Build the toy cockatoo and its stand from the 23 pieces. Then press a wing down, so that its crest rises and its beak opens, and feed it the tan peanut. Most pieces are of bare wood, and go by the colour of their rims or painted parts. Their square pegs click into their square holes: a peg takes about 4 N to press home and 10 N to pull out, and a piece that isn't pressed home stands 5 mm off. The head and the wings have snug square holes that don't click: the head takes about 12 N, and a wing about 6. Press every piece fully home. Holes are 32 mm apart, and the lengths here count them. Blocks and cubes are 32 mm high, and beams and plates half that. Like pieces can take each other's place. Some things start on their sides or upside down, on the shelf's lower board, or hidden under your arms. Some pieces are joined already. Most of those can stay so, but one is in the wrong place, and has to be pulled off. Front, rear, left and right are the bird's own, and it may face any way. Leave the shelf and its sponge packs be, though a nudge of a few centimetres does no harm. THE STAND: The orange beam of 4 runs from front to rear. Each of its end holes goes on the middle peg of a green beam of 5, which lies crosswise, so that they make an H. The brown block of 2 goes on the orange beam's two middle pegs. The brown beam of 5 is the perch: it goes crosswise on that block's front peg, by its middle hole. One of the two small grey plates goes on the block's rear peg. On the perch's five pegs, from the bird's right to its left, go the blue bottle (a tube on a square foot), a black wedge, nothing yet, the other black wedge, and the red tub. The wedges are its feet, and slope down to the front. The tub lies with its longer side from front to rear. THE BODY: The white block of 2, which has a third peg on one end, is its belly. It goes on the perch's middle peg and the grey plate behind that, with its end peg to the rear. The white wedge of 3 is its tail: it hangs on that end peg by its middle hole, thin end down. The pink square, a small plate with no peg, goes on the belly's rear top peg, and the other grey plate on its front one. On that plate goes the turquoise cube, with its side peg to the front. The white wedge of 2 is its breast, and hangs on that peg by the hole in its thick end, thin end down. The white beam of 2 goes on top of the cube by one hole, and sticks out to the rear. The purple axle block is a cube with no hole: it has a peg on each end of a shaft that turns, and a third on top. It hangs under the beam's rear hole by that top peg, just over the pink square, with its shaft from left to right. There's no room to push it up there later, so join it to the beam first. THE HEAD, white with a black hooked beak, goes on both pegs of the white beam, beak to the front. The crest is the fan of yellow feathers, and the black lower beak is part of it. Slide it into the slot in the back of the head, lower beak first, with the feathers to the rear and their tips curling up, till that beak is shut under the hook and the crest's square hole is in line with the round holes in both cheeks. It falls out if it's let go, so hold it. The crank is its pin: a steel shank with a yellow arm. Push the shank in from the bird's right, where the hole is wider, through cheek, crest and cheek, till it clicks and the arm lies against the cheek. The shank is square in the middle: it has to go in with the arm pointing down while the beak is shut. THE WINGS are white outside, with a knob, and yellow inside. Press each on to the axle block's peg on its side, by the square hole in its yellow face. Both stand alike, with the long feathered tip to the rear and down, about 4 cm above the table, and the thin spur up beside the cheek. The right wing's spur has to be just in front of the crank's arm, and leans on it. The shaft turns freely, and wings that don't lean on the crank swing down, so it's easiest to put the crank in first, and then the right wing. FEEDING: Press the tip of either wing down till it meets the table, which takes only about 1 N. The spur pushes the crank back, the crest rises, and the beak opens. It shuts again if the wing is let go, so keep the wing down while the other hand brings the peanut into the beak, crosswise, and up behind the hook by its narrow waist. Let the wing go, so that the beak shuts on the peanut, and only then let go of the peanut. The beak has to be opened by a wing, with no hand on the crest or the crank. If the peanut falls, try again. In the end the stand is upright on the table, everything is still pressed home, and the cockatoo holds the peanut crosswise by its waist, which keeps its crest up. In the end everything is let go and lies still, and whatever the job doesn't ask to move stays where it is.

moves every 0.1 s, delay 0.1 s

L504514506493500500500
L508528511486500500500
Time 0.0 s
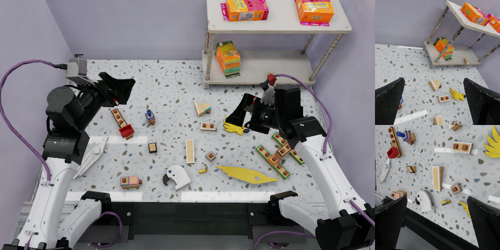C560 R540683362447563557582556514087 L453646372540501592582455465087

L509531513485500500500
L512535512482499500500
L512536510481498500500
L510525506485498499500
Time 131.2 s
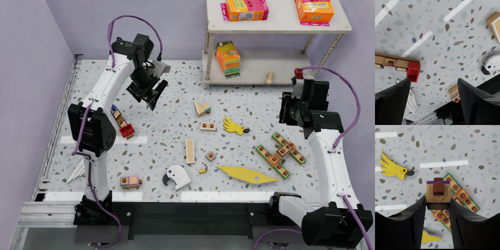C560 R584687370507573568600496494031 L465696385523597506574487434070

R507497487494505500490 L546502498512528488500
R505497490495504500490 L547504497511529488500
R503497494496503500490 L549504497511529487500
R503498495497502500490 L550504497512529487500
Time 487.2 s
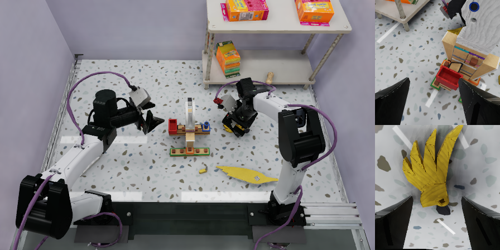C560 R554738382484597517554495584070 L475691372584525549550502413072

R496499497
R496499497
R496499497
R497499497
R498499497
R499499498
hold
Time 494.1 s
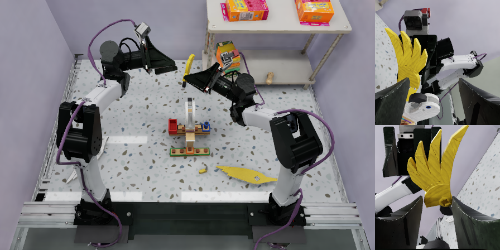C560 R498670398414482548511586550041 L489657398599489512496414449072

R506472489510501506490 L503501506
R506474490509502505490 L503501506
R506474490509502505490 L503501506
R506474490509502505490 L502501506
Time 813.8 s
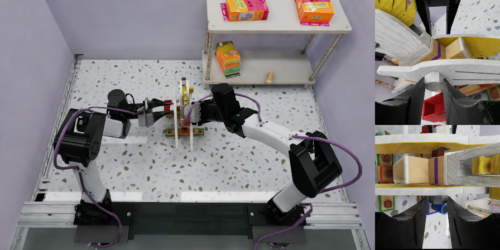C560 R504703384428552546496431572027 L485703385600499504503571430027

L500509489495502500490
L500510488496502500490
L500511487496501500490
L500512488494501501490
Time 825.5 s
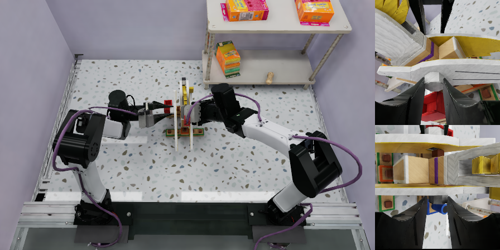C560 R504703384428552546496431572027 L485705383600501504502568427027

L500496502
L500496502
L499497502
L499496502
L499497502
L499496502
L499496502
L499497502
L500497502
L499497502
L499497502
L499497502
L499497502
L500497502
L500497502
L500497502
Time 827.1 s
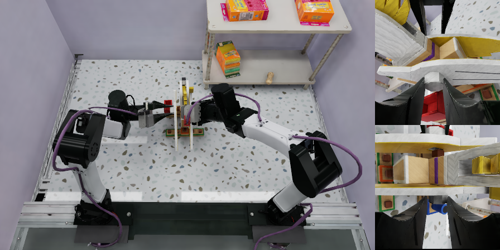C560 R503703384428552546496431572027 L485705383600501504502569427027

L499498502
L499498502
L500498502
L500498502
L500498502
L499498502
L499498503
L499499503
L499499503
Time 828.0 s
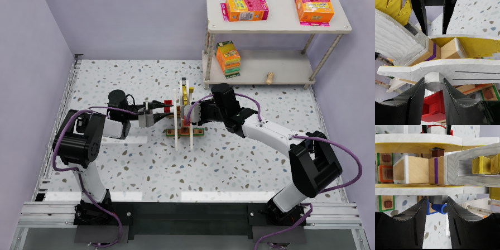C560 R503703384428552546496431572027 L485704383600500504502569428027

L499500502
hold
hold
hold
L499501501
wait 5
L500502500
L500502500
L500502499
L500502499
L500502499
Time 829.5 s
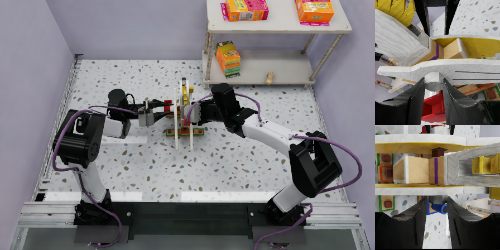C560 R503703384428552546496431572027 L485703384600500504502570428027

L500502499
L500502499
L500503499
L500502499
L500502499
L500502499
L500502499
L500503499
L500502499
L500502500
L500502500
L501503500
L502504500
L503504500
L503503501
L504502501
L505501501
L506501501
L507501501
L506501501
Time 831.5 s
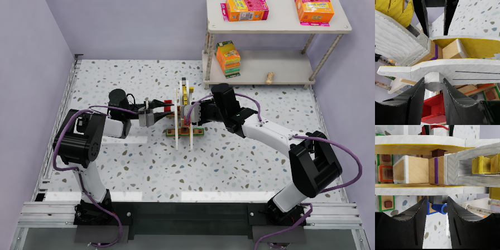C560 R504703384428552546496431572027 L486703384600500503502570428027

L505501502
L505501502
L505501502
L505501502
L505501502
L504501501
L503500501
hold
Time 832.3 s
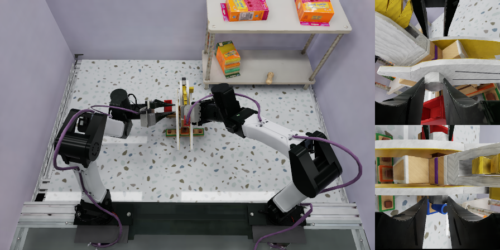C560 R504703384428552546496431572027 L487704384600500503502569428027

hold
R491495496501497502490 L508499497502501501490
R481490492502493505490 L514498493503503501490
R476486489503491506490 L518498490503506500490
R471483486503488508490 L517498487503508499490
R471483486503488508490 L517498485502507498490
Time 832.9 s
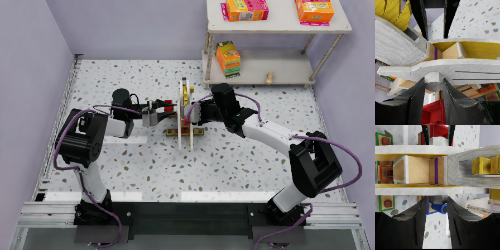C560 R504703384428552546497431572027 L488704384600501503502570428027

R471483486503488508490 L519498483502506497490
R471483486503488508490 L519497483503506499490
R470483486503488508490 L518496482503506502490
R470483485503487509490 L517496482503508503490
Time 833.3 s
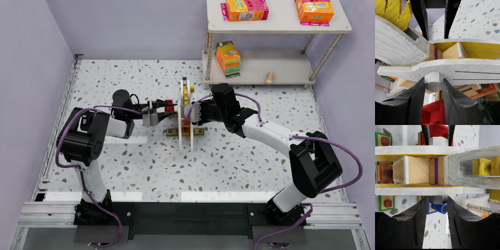C560 R504703385429552547497431572027 L489704384600500503503570428027

R469483485503487509490 L517496482502509503490
R473485487502489508490 L512498487502507501490
R476487489502490507490 L507499491501504499490
R480490491501492506490 L505499492501502499490
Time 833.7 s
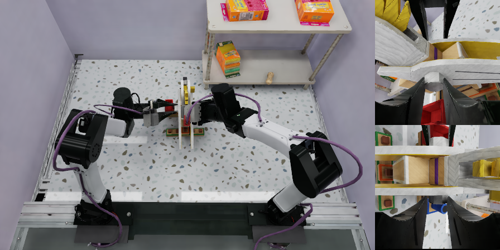C560 R504703385429552547497431572027 L489704384600502503501570429027

R483492493501493505490 L504499493
R486494494501494504490 L503500494501501499490
R488495495501495503490 L501500495
R490496496500496503490 L500500496
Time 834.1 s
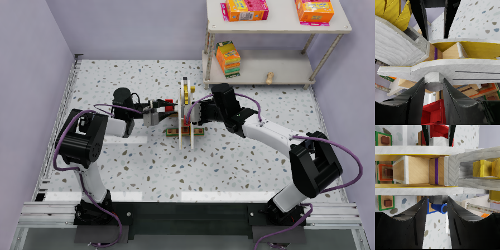C560 R504703385429552547497431572027 L489704385600501503502570428027

R492498497500497502490 L499500497502500500490
R494499498500498501490 L498500498502499500490
R495500499 L498501499
R495500499 L498501498
R495500499 L498501498
R495500499 L498501498
R495500499 L498501498
R495500499 L498501498
R495500499 L498501498
R495500499 L498501498
R495500499 L498501498
R495500499 L498500498
R496500499 L498501498
R496500499500499501528 L498501498502499500523
R496500499500499501528 L498501498502499500523
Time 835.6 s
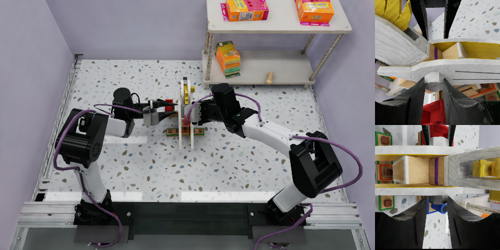C560 R504703385429552547497431572027 L489704385600501503502569428027

R496500499500499501527 L498501498502499500523
R502498503 L497501498
R503496504 L497501497
R503497504 L497501497
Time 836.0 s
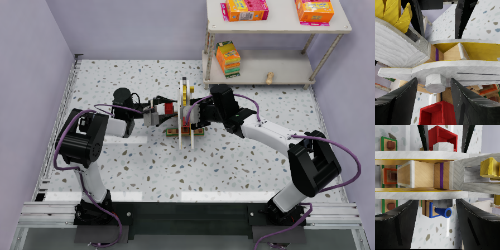C560 R503704383427552544495432573053 L489704385600501504502570428049

R503497504 L497502497
R505497504502503500500 L498501498500500500500
R507497505502503499500 L500501499
R516494502502503499500 L492497496
R524491499502503499500 L485494492499500500500
R534489496502503499500 L478490489
R542485492502503499500 L473487484
R551484499501509500500 L469481476497501501500
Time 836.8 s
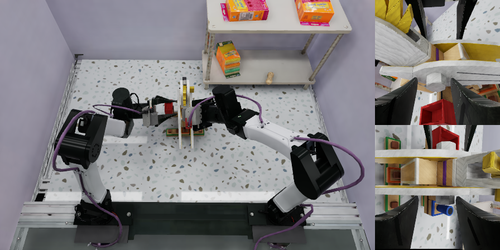C560 R505703382426551543495432573053 L488702384600501504503570429049

R554487505499513501500 L469479469494501501500
R550493511496516503500 L479480459489501502500
R545499514494518504500 L487482452485500503500
R539502514493519505500 L493488451481500504500
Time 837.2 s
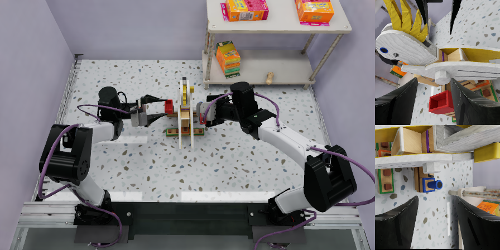C560 R516697384427548549503431572053 L480693378600501506504570428049

R537501514494520506500 L496496449478498505500
R538497516495521507500 L498504449475496506500
R539493519497522507500 L500511448474495507500
R543490523497525509500 L503515449473496508500
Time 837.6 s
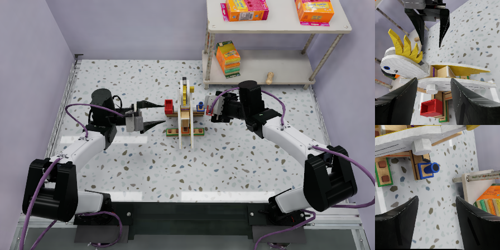C560 R523699387431548554517438577053 L480684364600505507502562421049

R547490525498527510500 L505518450473497508500
R540492521499523508500 L503523463476498507500
R543493522499525508500 L502526467477499507500
R544493524499527508500 L501526470478499508500
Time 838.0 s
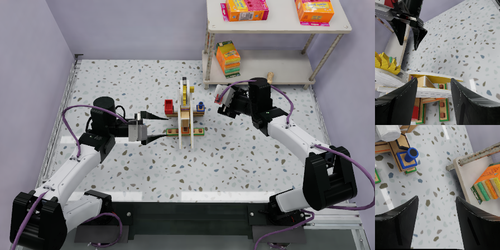C560 R531698393436544563535444575053 L483683351599511506500550413049

R550494528499531509500 L502523469480500507500
R554496530498534510500 L502518469484501506500
R554500531498535511500 L499515475487500505500
R553503530498535511500 L498516480488500505500
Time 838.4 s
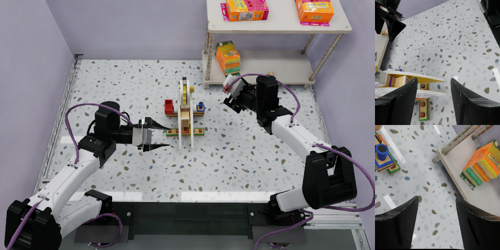C560 R539695399445540573554450568053 L485685344599516503496539408049

R552505530499535511500 L497515485490499504500
R552504529500536511500 L497514488491499504500
R552505527500536511500 L497511491493499502500
R553506525501537511500 L497510492494500502500
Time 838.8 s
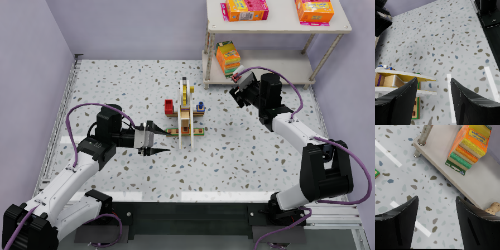C560 R547697407459537583573459554053 L485687341598520502495533406049

R553506523501537512500 L497508494495500501500
R554505522502538512500 L497508494496500501500
R554506520503538512500 L497507495497500501500
R554506518504538512500 L497507495497500501500
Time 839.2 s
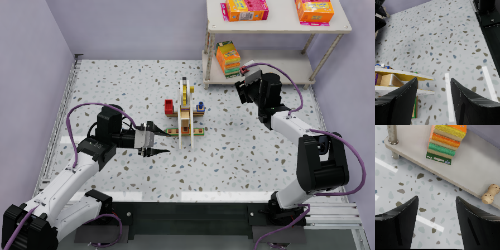C560 R556700413476536590588469535053 L485687340598520502495531405049

R554505516505538511500 L497507495497500501500
R555504514506538511500 L497507495497500501500
R556504513507538511500 L497506495
R557504512507538512500 L497506495
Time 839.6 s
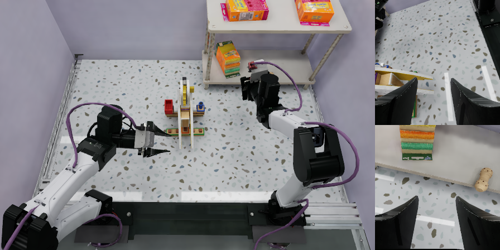C560 R563704418495534594597479513053 L485688340598521502495531405049

R556503511508536511500 L498506495
R553501510509534509500 L498505495
R549498512509531507500 L498505495
R546495512509528506500 L497505495
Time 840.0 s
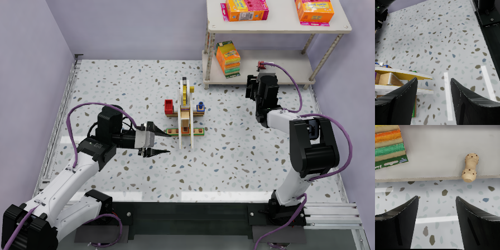C560 R572710421513533593599489490053 L485688340598521502495530405049

R540491510509523504500 L497505496
R538487510509520502500 L497505495
R535486510508518501500 L497505495
R533488510507517500500 L497505495
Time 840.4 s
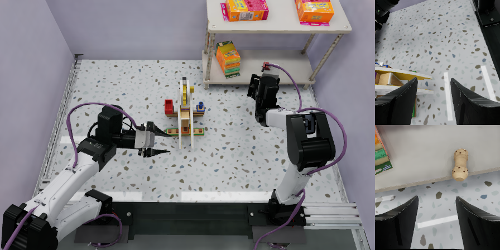C560 R576713424522532592598494479053 L485688340598521502495530405049

R532489508506516500500 L497505496
R531490507506515499500 L497505496
R530490507506514499500 L498505496
R530489507506513499500 L498505496
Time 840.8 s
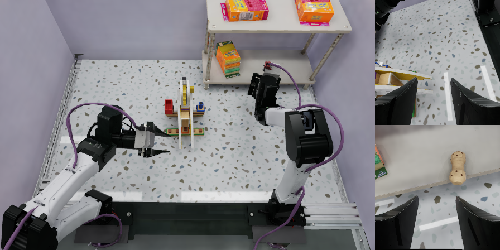C560 R578714426525531592597496475053 L485688340598521502495530405049

R529489506505513499500 L498505496
R528488505505512498500 L498505496
R527486504505512498500 L498505496
R526486502505512498500 L498505496
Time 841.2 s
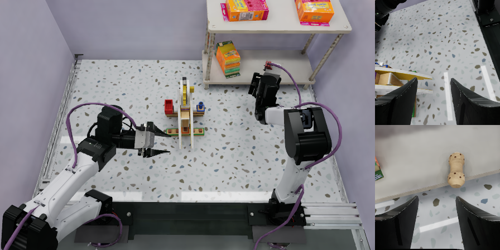C560 R579715428526530592597497474053 L485688340598521502495530405049

R526486501504512498500 L498505497
R526486501504512498500 L498505498
R526487501504512498500 L499503499
R526487501504512498500 L499502499
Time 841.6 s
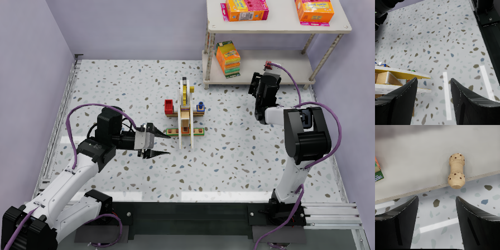C560 R579715428526530592597497474053 L485688339598521502495530405049

R526486501504512498500 L499502499
R526487501504512498500 L499502499
R526486501504512498500 L499502499
R526486501504512498500
R526487501504512498500
R526487501504512498500
R526487501504512498500
R526487501504512498500
R526487501504512498500
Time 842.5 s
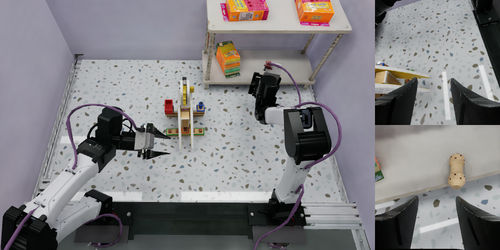C560 R579715428526530592596497474053 L484689339598522501495529404049

R524488501504511498500
R518491499503509499500
R511495499501506499500
R506497498500504499500
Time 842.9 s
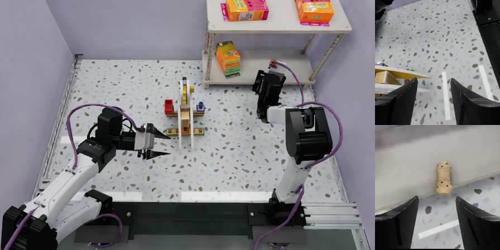C560 R584713429532527591594497467053 L484689339598522501495529404049

R505497498500504499500
R505498498500503499500
R505499498500503499500
R504499498500503499500
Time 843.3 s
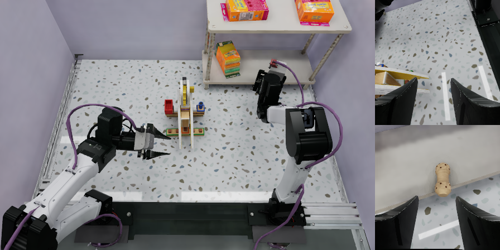C560 R585712429533527591594497467053 L485689338598521501494529404049

R504499498500503499500
R504499498500503499500
R507503502
R510507505500502499500
R510508505
R509508506
R505506506
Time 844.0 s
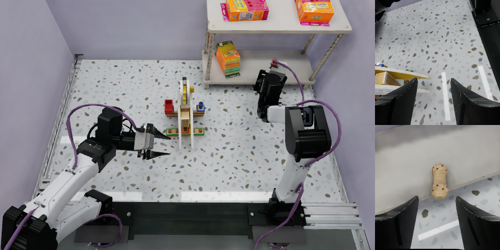C560 R587714430535527590594497465053 L485689338598521500494529404049

R502503508
R501503507
R502504507
R503505507
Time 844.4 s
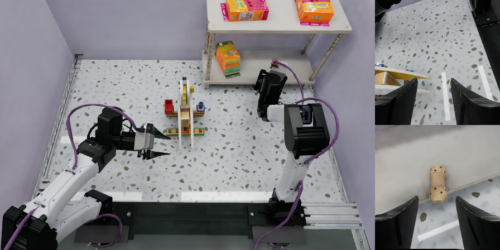C560 R588716432536526590593497464053 L485689338598521500494529404049

R502505507
R501504504
R500502502
hold
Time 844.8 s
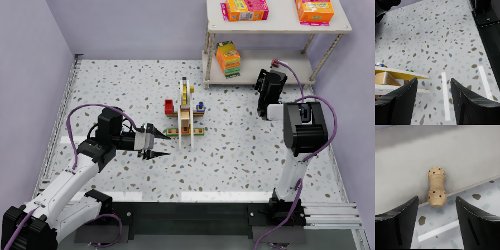C560 R589717434536526590593497463053 L485689338598521500494529404049

hold
hold
R499500501500498499460
R499500501500498499460
R500500501499499499460
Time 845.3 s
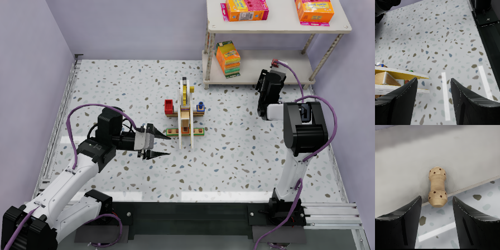C560 R589717434535526590593497464035 L485689338598521500494529404049

R500501500499499499474
R500501500499499499474
R500502499499499499474
R500502499
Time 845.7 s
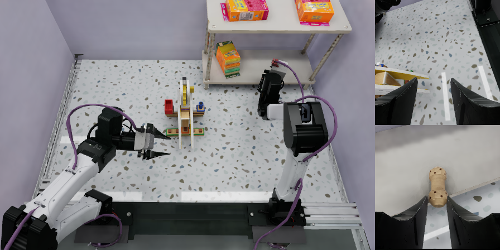C560 R588717434535526590594497465026 L485689338598521500494529404049

R500502499
R500502499
R500502499
R500502499
R500502499
R500502499
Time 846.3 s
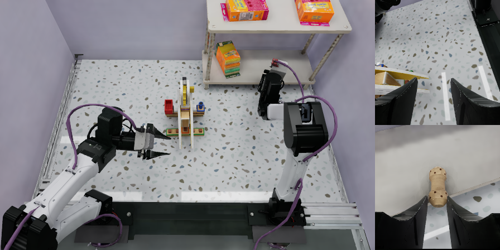C560 R588717434534526590594497465026 L485689338598521500494529404049

R500502499
R500502499
hold
R500502499
hold
R500502499
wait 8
R497489493
R494476486500499500490
R481466478501491501490
R471456472502483502490
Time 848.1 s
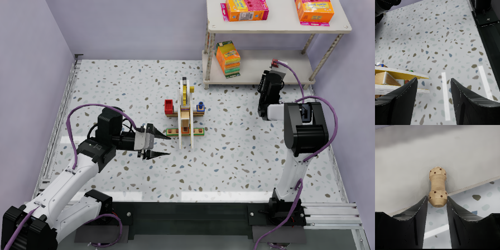C560 R588717432534527590594496466026 L485689338598521501494529404050

R463451471504478503490
R458455473504475503490
R462468477502478502490
R460477474501477501490
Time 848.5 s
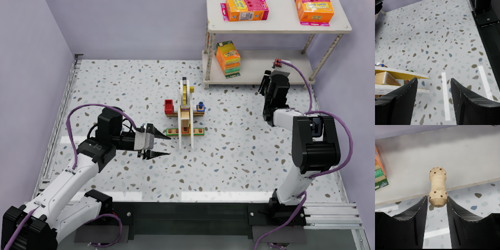C560 R582704424519524595598500481026 L485689338598521501494529404050

R459480471500476501490
R461481471500478501490
R460475469502477501490
R459474468504477502490
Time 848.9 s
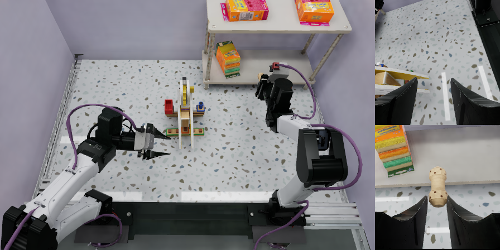C560 R573700417500524597600502500026 L485689338598521501494529404050

R461480467503478501490
R460481465503478501490
R460482464503477501490
R463484464503478501490
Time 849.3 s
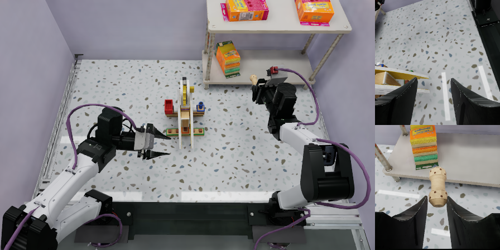C560 R564694408482521596598503518026 L485689338598521501494529404050

R463484462503477501490
R462484460503477501490
R463487462502478501490
R463488459503477501490
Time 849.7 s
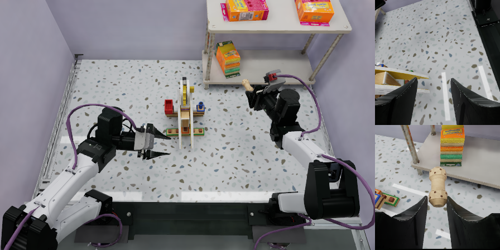C560 R556689398464517592593504536026 L485689338598521501494529404050

R463489458503477500490
R467493459503479500490
R466492457503478500490
R466492456503477500490
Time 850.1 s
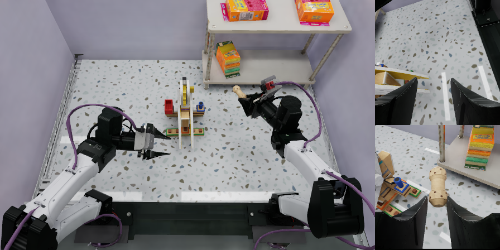C560 R547686388447512584585503553026 L485689338598521501494529404050

R469494459502478500490
R469495457503477499490
R469497455503476499490
R472500458502479499490
